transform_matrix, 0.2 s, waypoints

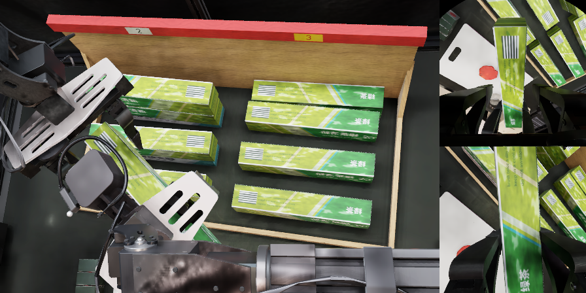R 77 -18 258, 38 20 -90, 70 -70 14, 34. L 137 41 304, -17 -17 -97, 71 -71 0, 52. Camera -17 -214 850, 29 22 -93, 6 -98 -21
right matrix: 0.606 0.699 0.380 0.077 0.683 -0.702 0.202 -0.018 0.408 0.137 -0.902 0.258; gripper: 0.034
left matrix: 0.688 0.705 -0.172 0.137 0.685 -0.709 -0.169 0.041 -0.241 -0.002 -0.970 0.304; gripper: 0.052

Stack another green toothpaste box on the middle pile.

right gripper: 0.023
left matrix: 0.680 0.713 -0.171 0.136 0.692 -0.702 -0.168 0.043 -0.240 -0.004 -0.971 0.289; gripper: 0.053
